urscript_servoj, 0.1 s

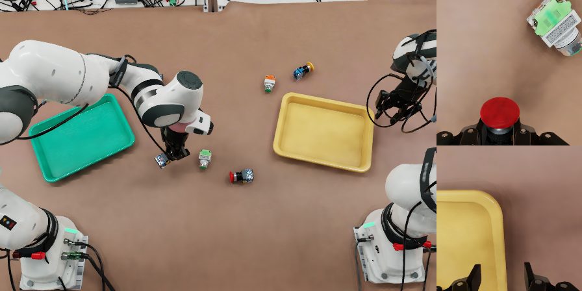R joints -24 0 10 -149 16 131 -12, 359 -567 97, -21 26 -94, -26 -94 -20, 52. L joints -32 19 -24 -128 12 128 -10, 257 152 68, -16 26 -95, -82 -57 -1, 30. Camera -242 -20 1168, 43 1 -90, -2 -100 -2
servoj([-0.4176, -0.0083, 0.1796, -2.5945, 0.2833, 2.2839, -0.2055]) # right
rq_move(107) # right
servoj([-0.5555, 0.3366, -0.4264, -2.2421, 0.2015, 2.2259, -0.1762]) # left
rq_move(168) # left

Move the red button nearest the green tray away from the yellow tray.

servoj([-0.4201, -0.0330, 0.1747, -2.6036, 0.3329, 2.2706, -0.2677]) # right
rq_move(109) # right
servoj([-0.5425, 0.3568, -0.4264, -2.2923, 0.2360, 2.2916, -0.1248]) # left
rq_move(254) # left
